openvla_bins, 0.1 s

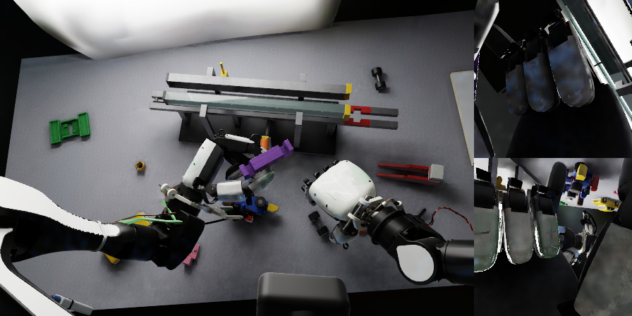R 169 111 778, -55 57 61, 48 82 -33, 58, tips 47 115 71, 50 33 78, 23 76 8, 36 74 -7, 49 74 -22. L 55 15 683, 80 -15 -58, 2 -96 28, 10, tips 27 -97 61, 26 -60 64, 13 -81 3, 28 -79 -10, 44 -78 -23. Camera 852, -11 -29 -95

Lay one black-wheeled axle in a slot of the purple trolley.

127 128 130 129 127 129 175 128 128 128 128 128 128 128 128 128 128 128 128 128 128 128 128 128 128 128 128 128 0 128 128 128 128 128 128 128 128 128 128 128 128 128 128 128
